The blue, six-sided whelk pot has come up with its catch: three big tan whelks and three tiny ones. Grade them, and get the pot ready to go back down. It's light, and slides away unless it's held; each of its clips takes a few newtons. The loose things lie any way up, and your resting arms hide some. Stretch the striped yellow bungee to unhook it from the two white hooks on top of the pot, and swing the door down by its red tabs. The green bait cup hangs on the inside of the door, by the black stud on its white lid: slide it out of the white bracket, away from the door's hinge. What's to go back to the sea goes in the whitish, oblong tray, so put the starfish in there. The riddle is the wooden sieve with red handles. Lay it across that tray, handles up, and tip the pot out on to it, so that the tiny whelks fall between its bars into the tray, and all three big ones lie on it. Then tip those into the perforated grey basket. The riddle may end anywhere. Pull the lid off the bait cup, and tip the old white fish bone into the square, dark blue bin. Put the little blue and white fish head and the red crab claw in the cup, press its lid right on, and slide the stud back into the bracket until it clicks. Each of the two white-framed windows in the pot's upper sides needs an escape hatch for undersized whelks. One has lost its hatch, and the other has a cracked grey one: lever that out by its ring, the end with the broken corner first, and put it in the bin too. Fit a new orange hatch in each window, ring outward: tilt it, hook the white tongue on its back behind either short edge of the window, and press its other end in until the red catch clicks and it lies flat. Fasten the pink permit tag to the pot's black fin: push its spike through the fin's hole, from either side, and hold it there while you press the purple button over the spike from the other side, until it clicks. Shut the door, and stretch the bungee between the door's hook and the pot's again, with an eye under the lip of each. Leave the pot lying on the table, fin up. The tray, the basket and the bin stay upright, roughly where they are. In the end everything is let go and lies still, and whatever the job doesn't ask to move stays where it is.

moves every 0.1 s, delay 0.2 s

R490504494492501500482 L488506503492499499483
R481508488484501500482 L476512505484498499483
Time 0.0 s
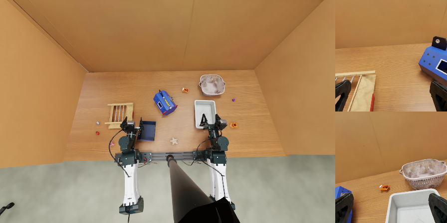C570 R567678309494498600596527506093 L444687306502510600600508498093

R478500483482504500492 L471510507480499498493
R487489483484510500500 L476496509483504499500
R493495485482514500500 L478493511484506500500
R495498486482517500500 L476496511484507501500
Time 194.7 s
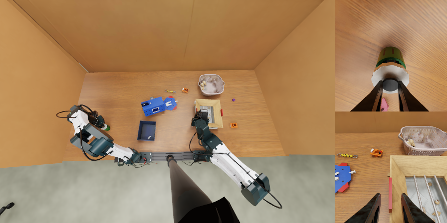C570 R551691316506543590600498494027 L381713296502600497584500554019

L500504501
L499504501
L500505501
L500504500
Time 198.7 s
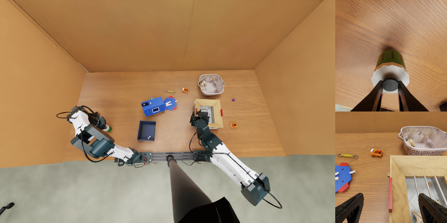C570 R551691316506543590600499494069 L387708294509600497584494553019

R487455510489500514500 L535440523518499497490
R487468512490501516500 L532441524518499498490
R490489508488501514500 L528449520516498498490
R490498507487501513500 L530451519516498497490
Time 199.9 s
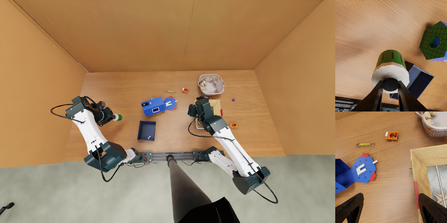C570 R542679321487577562596525489069 L417679305524593527582466546019

R490500507487500513500 L546468511515498491490
R489500506486501513500 L548472511515498490490
R490500506487501512500 L547476509513499489490
R490501506487501513500 L548477507514499488490
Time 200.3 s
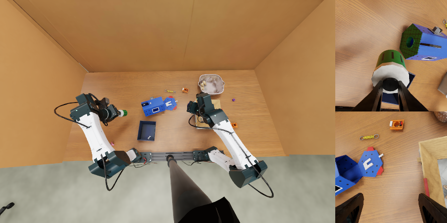C570 R538679323479583551593534484069 L429672310528588538581456540019

R490501507486501513500 L549479508514499488490
R490501507487501512500 L547480505512499488490
R489502507486500513500 L548482504512499487490
R490502506485500513500 L549485504512499487490
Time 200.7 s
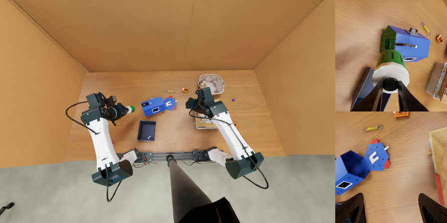C570 R535680325470587539589541478069 L442670314534580549578446532019

R491501506487500512500 L547487501510499487490
R490502506487501513500 L546489500509499486490
R489502506486501513500 L546492502510498486490
R491502507486501513500 L543494500508498487490
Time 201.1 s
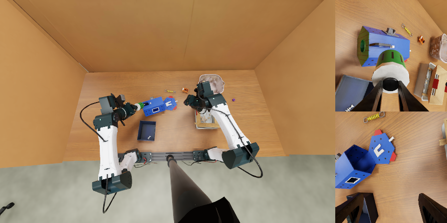C570 R532681327462588528585546473069 L454669317540571558574438524019

R490503507486501513500 L540499499507498488490
R490503507486501514500 L538501501508497489490
R490503506487501513500 L533502501506497491490
R491504507486501513500 L531506500506496491490
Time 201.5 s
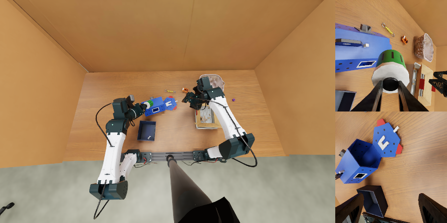C570 R529682329452587515579550465069 L469671320549558565568428514019

R490504507485501513500 L531507503508496491490
R491503508487501513500 L528508502507496492490
R491504507486501513500 L526511502506496492490
R491503507485501514500 L526514505507496492490
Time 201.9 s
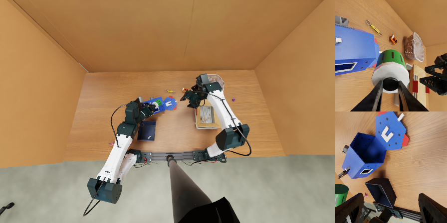C570 R526684330443582503574552457069 L481677321554548569562422506019

R492503508487501513500 L525518505505497493490
R491504508487501514500 L525523504503497494490
R491503507487501514500 L525520505505497494490
R492503508488501513500 L524517505505497494490
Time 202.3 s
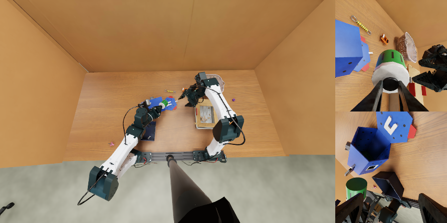C570 R522686332434575490567553448069 L492684323558536573555417497019

R495502507492501510500 L514512503502497496490
R494503505495501508500 L512509503501497497490
R492504503497501506500 L512503504504498496490
R491507501497501505500 L514503504504499496490
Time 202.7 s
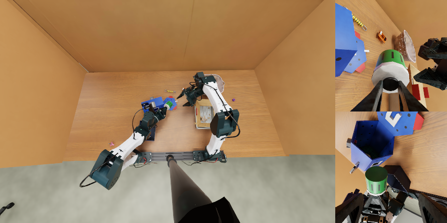C570 R520687333429569485563553443069 L498691324558531575553415494019

R492510500496501504500 L512505502502499497490
R492512497494500504500 L510502502502499497490
R492514494493500503500 L509498502503499497490
R492515494493500503500 L509498502502499497490
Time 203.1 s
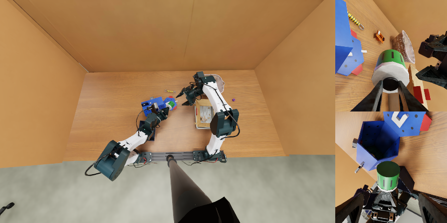C570 R518686335427567486561555444069 L501694325559528576551415492019

R493515494493500502500 L509498502502499497490
R493514494493500502500 L509498502502499497490
R494514494494500502500 L507497501502499497490
R495513495494500502500 L505496501501499497490
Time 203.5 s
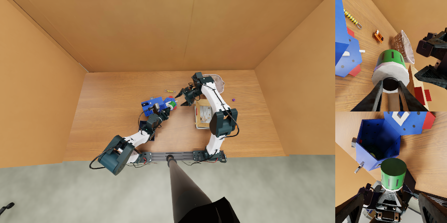C570 R516688335427566486561555443069 L503696326559525577550414490019

R497511495494500502500 L504493501
R498510495495500502500 L504492501
R498510495495500502500 L504491500502500498490
R498510495495500502500 L504491500
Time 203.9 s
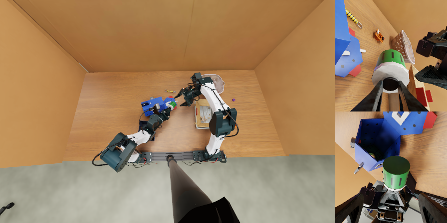C570 R516689334426566485561555442069 L504697326559525577550414490019

R498508496496500502500 L503491501
R499505498 L502491502
R499502499 L502492502
L502492502
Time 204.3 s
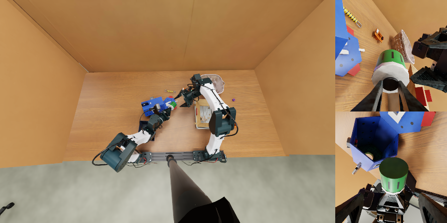C570 R515691333425564483560553440069 L504697326559525577550414491019

L502492502
L501492502
L501492502
L501493502
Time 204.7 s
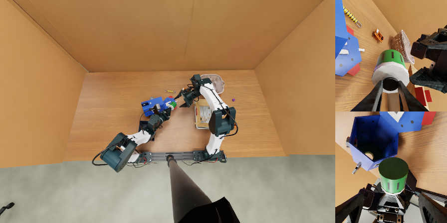C570 R515691333425564482559554440069 L504697325559525577550414490019

L501494502
L501496501
L501497501
hold
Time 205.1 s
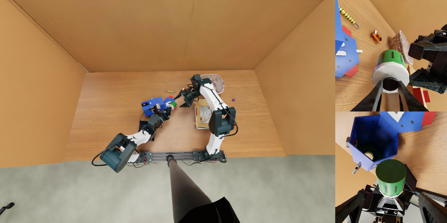C570 R515691333425564482559554440069 L504695326559524577549413489019

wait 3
R498503501499499500500
R496505502499497501500
R494507503499496502500
R492504505501496504500
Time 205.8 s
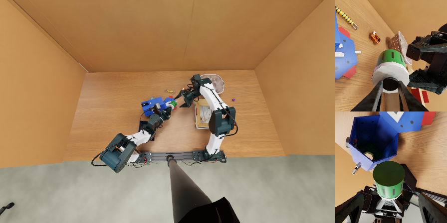C570 R515693333425564481560552439069 L505694326559523577549413489019

R494496505502497504500
R495491505503498503500
R493493504504498502500
R490496502504499502500
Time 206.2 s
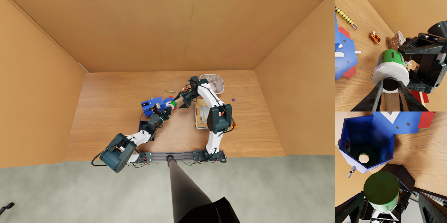C570 R514696333425562478560552440069 L505694326559523577549413489019

R488499500503499502500
R489501498
R491501496
R492500497
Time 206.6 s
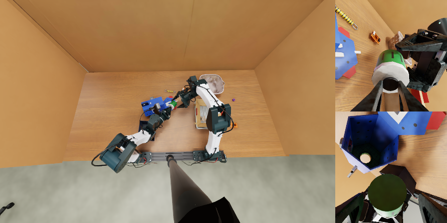C570 R511697334424562478561554442069 L505694326559523577549413489019

R493499497
R493499497
R494498497
R496495498
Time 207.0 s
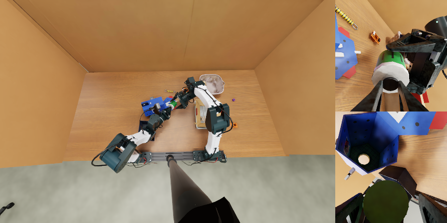C570 R508699333424562478561554442069 L505694326559523577549413489019

R498493499
R499492500
R499492500
R499492500
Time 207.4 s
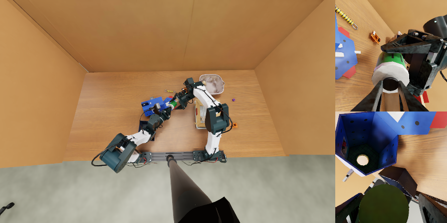C570 R508700332424561478561553441069 L505694326559523577549413489019

R499493500
R499493500
R500493500
R500494500
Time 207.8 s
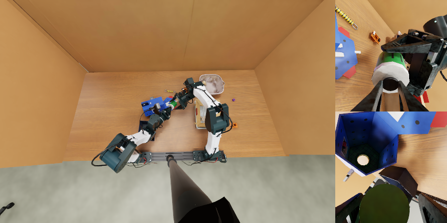C570 R507700332424561478560553441069 L505694326559523577549413489019

R500495500
R500497500
hold
hold
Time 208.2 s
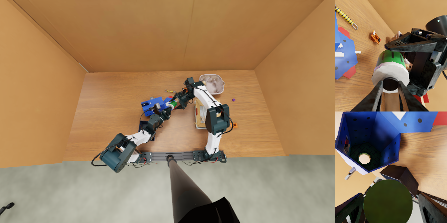C570 R507698332424561478560554441069 L505694326559523577549413489019

hold
R500500500500500499460
R500500500500500499460
R500500500500500500460
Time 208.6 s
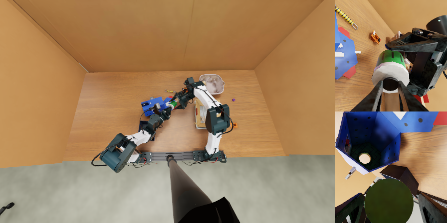C570 R507698332424561478560554441048 L505694326559523577549413489019

R500500500500500499460
R500500500499500499460
R500500500500500499460
hold
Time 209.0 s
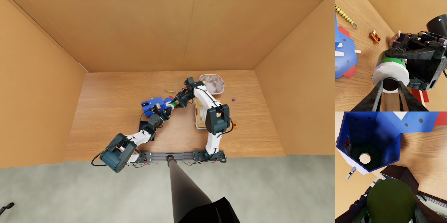C570 R507698333424561479560555441043 L505695326559523577549413489019

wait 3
L499500500500500500521
L499500500500500500521
L499500500500500500517
R501499502
R501499502
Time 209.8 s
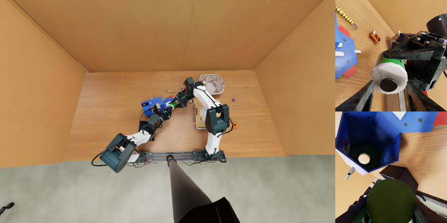C570 R507699332425562478561554442043 L505695326559523577549413489039

R501498502
R501498502
R501498502
R501498502
R501499502
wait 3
L493498490
L486495481
R500498502506495503490 L478493477501502502500
R501496504512490505490 L474496478501504505500
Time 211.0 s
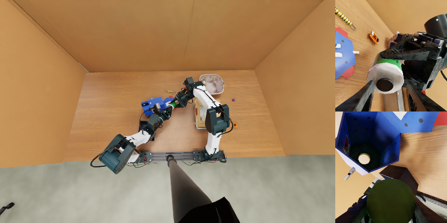C570 R507699332425562478561554442043 L504691324560520578547413487039

R501496506517487507490 L472491488505508509500
R502498507519485508490 L473485493508513512500
R502501505514489506490 L484490495507513511500
R503502506514488506490 L490481496510517511500
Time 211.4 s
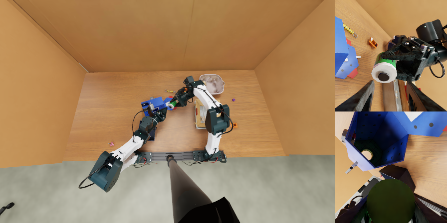C570 R507696334424561480563565457043 L492686321559522578552416484039

R503504506515488506490 L489472499512519511500
R502506506512490506490 L491474499511516509500
R503508506512489506490 L491472497514518510500
R502508506514487506490 L486475497513519512500
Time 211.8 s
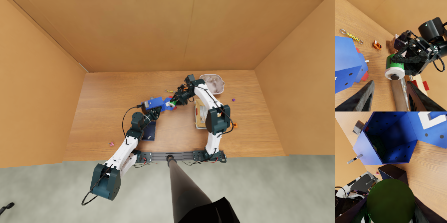C570 R507693335423560481563574478043 L485678323566522572559425470039

R503509508517485507490 L479474500515520513500
R503511508518484508490 L480472499518523514500
R503512509519483508490 L482480498518524514500
R503513509519483508490 L482487498518525514500
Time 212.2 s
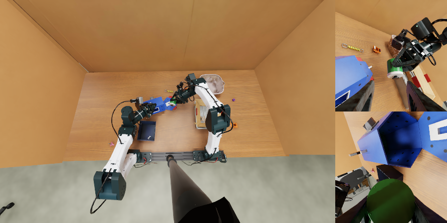C570 R508692337422559481560580502043 L475670325572523566563437454039

R502513508520483509490 L480491499519525514500
R502513508520483509490 L478492500522524514500
R502514508519483509490 L477492501525524514500
R502514508519483509490 L476492503527524514500
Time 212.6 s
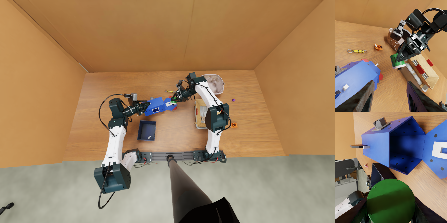C570 R508692339421558481553581526043 L467669325579528555561447441039

R503515508519483509490 L474492507530523515500
R503516508520484509490 L472493510535523516500
R503516509520484509490 L472501512536521515500
R503516508520484509490 L472510513535520514500
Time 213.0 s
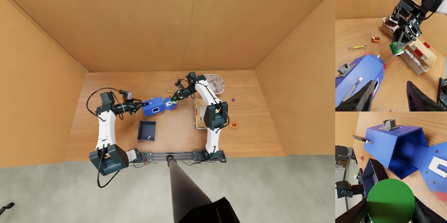C570 R508693342420556480541576550043 L459668325585533540552458425039

R502517508519484508490 L476526512531516512500
R502518507518484508490 L480537510526513511500
R502517506513488507490 L487533505517509508500
R502517505511489507490 L490536503510507505500
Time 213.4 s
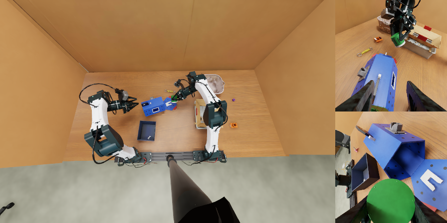C570 R509695344419555479524564573043 L450674328587534534540489409039

R503517505511490506490 L492541502505505503500
R503517506511490506490 L492549501502504501500
R503519506513488507490 L505550502499503499500
R503520506514487508490 L519546504498502498500
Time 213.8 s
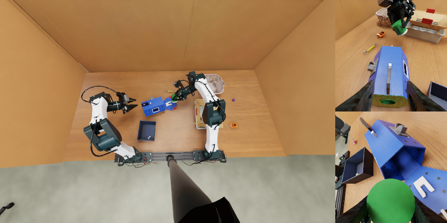C570 R509696345419555478514555583043 L448683329587537533535500406039

R502520505511489506490 L521532501495501496500
R502521505512489507490 L519519495489500493500
R502521506514487507490 L509510494489498493500
R503523507516486508490 L506508495491498494500
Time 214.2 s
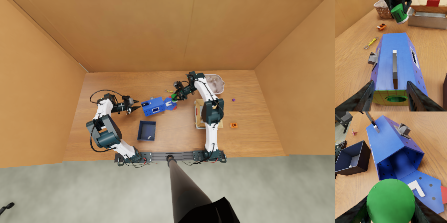C570 R509698347419554476501541591043 L451693332587538532532507405039

R504525508518485509490 L506508495493499495500
R504527507518484509490 L506508494493499495500
R504526507519484509490 L506508494494499495500
R502528506518485509490 L505506496495500496500
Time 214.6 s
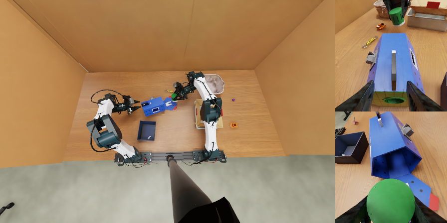C570 R510701349419553474484523596043 L451693331587538532533504406039

R501530505517486508490 L503503499497500497500
R499530501510490506490 L502501500499500497500
R497530499504494504490
R496528498501497503490
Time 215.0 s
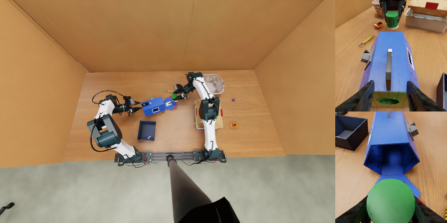C570 R510705351420553473469502595043 L452695331587537531533500406039

R496528496497499502490
R497529492494499501490
R496527491493500501490
R495528491493500501490
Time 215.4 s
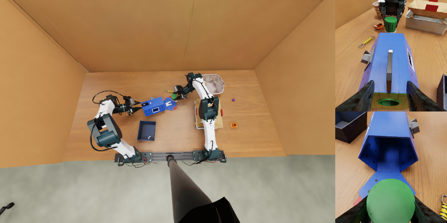C570 R510708353419553475468495594043 L452695331588536531534499406039

R495527490492499500490
R495522490492499500490
R495521491493500500490
R495521492493500500490
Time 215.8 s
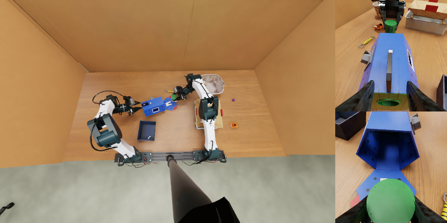C570 R510710353419553475468495594043 L452695331588536531534499406039

R495521490492499500490
R495519490492499500490
R495519491493499500490
R496517492494500500490
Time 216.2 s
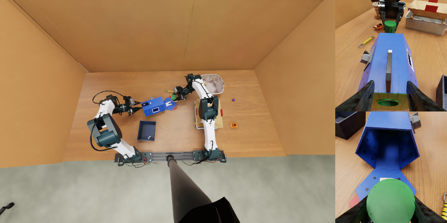C570 R509712352419553474467495594043 L452695331588536531534499406039

R497511494495500500490
R499505497497500500490
hold
hold
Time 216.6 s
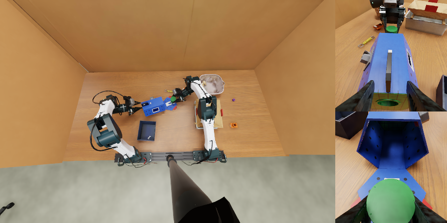C570 R508716350419551471467500594043 L452695331588536531534499406039

R500498501
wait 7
L503501502
L506502505
L511503506
L513503506
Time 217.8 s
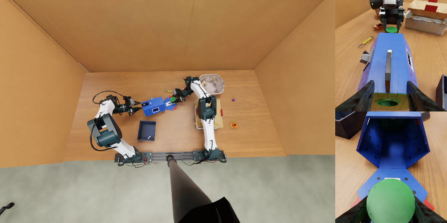C570 R508716350419551471467500594043 L453696331588536531533500406039

L512501504497499499500
L509497504497498499500
L508495504
L508494504
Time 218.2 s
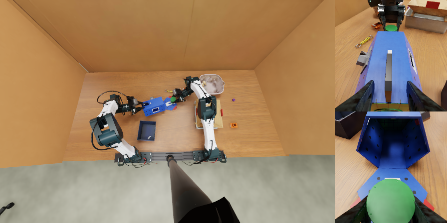C570 R508716350419551471467500594043 L457699333588536530533499405039

L509493504
L509494503
L507493501
L504494500
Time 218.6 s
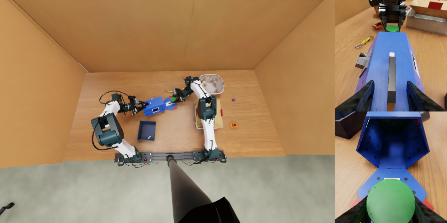C570 R508716350419551471467500594043 L459699334588535531533499406039

L502494500
L501494500
L501494500
L501494500
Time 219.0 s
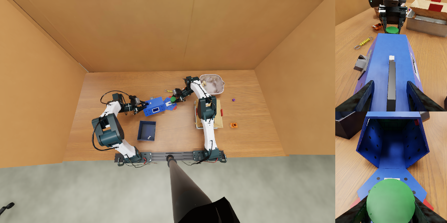C570 R508716350419551471467500594043 L460699334589535531534497406039

L500495501
L499495501
L499497501
L499498501
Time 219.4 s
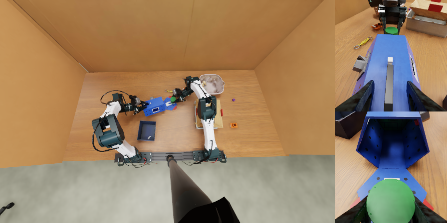C570 R508716350419551471467500594043 L460698334588536531534497406039

hold
hold
hold
L500499501501500500460
L500499501501500500460
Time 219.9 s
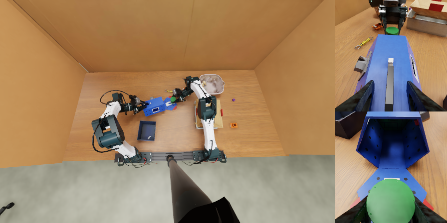C570 R508716350419551471467500594043 L460698334588537531534497406039

L500499500501500500486
L500500500500500500494
L500500500500500500494
L500500500500500500494
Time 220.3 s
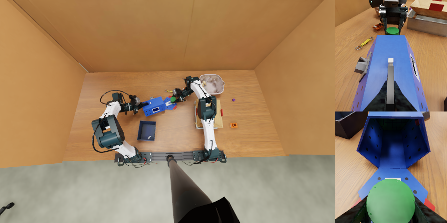C570 R508716350419551471467500594043 L460698334588536531534498406006

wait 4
R500502501
R500505501
R499508501
R499511501
R499514501
R499516501
R499516500
R500516499
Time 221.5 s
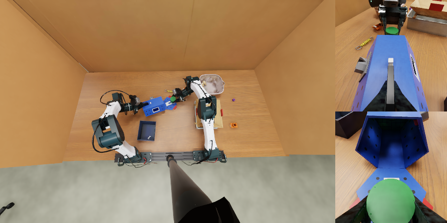C570 R508716351419551472467498594043 L460698334588536531534498406006

R497516497497500500490
R494516496497500500490
R492516494496500499490
R490516490495500499490
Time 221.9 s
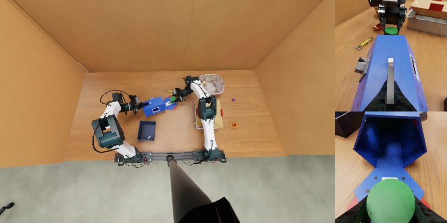C570 R507716352419552474467496594043 L460698334588536531534498406006

R490515489494500499490
R491512489494500499490
R492509490495501500490
R492509490496501500490
